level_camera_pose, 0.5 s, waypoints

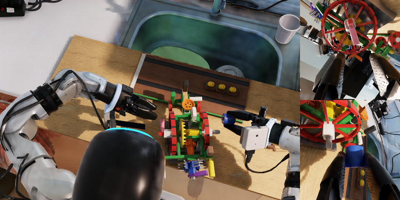R 197 736 342, -77 40 50, 7 -72 69, 25. L 4 729 360, 89 41 -21, -8 58 81, 38. Camera 860, 0 88 47, 100 0 0
R549684335423540550507428569025 L501682340589541479492558581038

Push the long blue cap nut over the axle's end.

R551692330429552547497431572000 L501690332587539471498561579038
